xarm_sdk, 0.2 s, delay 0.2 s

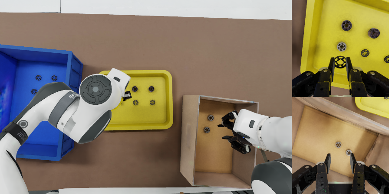R 386 -308 185, -7 16 -98, 95 30 -2, 43. L 500 92 105, -2 -1 -100, 28 -96 0, 24. Camera 457 2 862, 8 -4 -100, 0 -100 4
right.set_servo_cartesian([385.5, -307.9, 185.3, -179.0, -10.1, 107.3])
right.set_gripper_position(420)
left.set_servo_cartesian([499.8, 91.7, 104.9, 179.8, 1.3, 16.0])
left.set_gripper_position(228)

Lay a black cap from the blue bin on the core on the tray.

right.set_servo_cartesian([375.3, -315.5, 109.5, -179.9, -11.0, 101.7])
right.set_gripper_position(415)
left.set_servo_cartesian([499.3, 88.8, 91.0, 180.0, 0.2, 15.0])
left.set_gripper_position(0)
